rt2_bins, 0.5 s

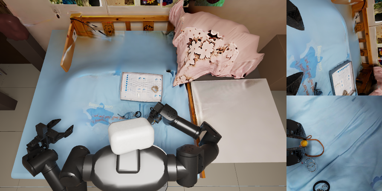R 331 -142 100, 0 0 -100, 62 78 -1, 17. L 272 436 279, 76 -34 -56, -39 -92 2, 92. Camera -1 -46 1320, 40 -1 -91, 0 -100 1

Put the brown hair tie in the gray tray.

0 157 135 132 129 120 145 220 128 128 128 128 128 128 0
